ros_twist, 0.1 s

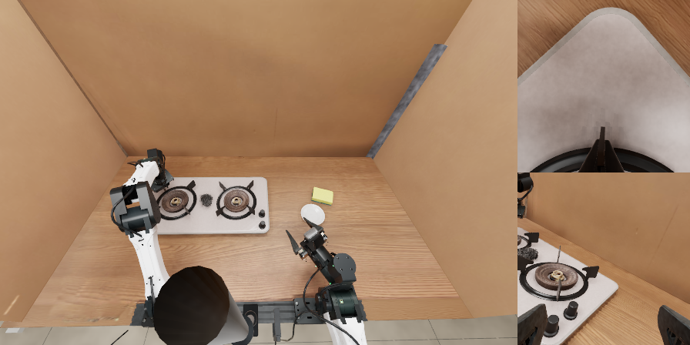R 219 -160 209, 86 52 1, 50 -83 27, 72. L 506 436 56, 25 29 -92, 74 -67 -1, 3. Camera -67 -14 834, 65 -2 -76, -2 -100 1

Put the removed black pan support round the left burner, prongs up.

right_twist: {linear: {x: 0.000, y: 0.000, z: 0.000}, angular: {x: 0.00, y: 0.00, z: 0.00}}
right_gripper: {position: 0.072}
left_twist: {linear: {x: 0.010, y: -0.010, z: 0.007}, angular: {x: 0.03, y: -0.05, z: -0.02}}
left_gripper: {position: 0.040}
